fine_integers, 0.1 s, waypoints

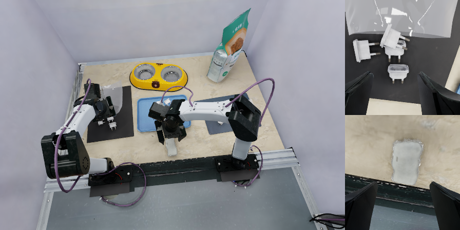R 127 4 72, 7 13 -99, 17 -98 -12, 76. L 293 321 78, 48 9 -87, 23 -97 2, 61. Camera -190 12 889, 49 -3 -87, -10 -99 -2
12695,371,7245,-30052,-2442,-1290,7635,29271,32060,7847,-29817,-3569,-7879,6149

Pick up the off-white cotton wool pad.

12417,993,7041,-30038,-1883,-1121,7580,29963,32270,7829,-29751,-3213,-8467,6140
